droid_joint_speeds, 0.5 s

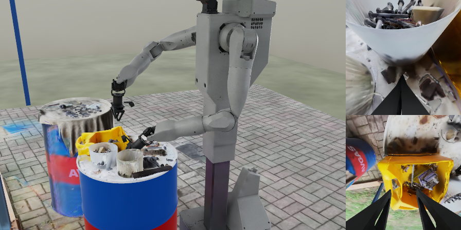R joints -64 -47 91 86 47 44 55, 602 -218 172, 8 1 -100, -7 100 0, 49. L joints 9 8 -35 -72 32 20 -29, 616 31 15, 76 -4 -64, -4 -100 2, 0. Torso joints -30. Base. Camera 881 1727 900, -30 -89 -34, -95 31 0

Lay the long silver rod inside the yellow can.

[0.00, 0.00, 0.00, 0.00, 0.00, 0.00, 0.00, 0.44, -0.10, -0.03, 0.09, -0.12, 0.07, 0.11, -0.17, 1.00, 0.000, 0.000, 0.000, 0.000]
